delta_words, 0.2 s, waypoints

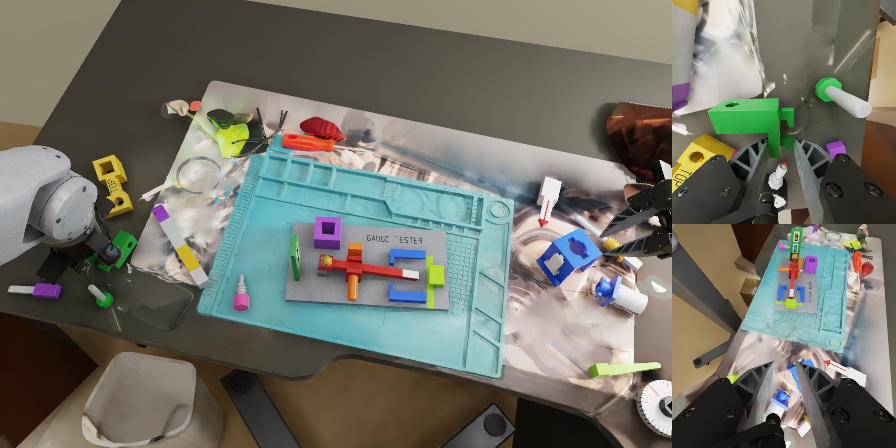R 358 617 308, -53 85 1, -1 -2 100, 23. L -394 764 360, -19 97 15, -45 5 -89, 24. Camera 790, 0 88 48, 100 0 0

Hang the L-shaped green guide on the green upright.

R left 27 up 3 away 2 tipaway 2 ccw 5 tipleft 2 open 1 L right 14 up 20 tipnear 1 tipright 2 close 24
